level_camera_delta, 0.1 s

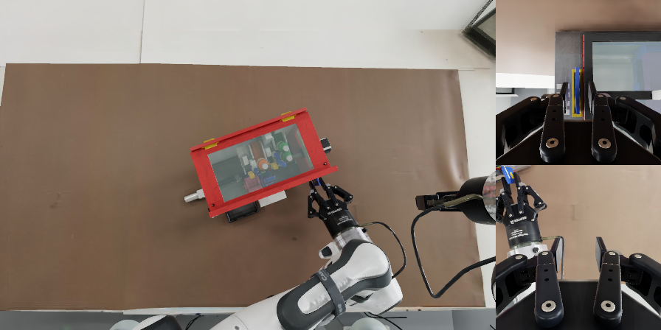R 382 549 6, 0 100 0, 100 0 6, 40. L 217 795 61, -31 49 82, -94 -1 -35, 28. Camera 890, 2 99 14, 100 -2 0

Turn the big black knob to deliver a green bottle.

R500500500500500500499 L501500499500500500499
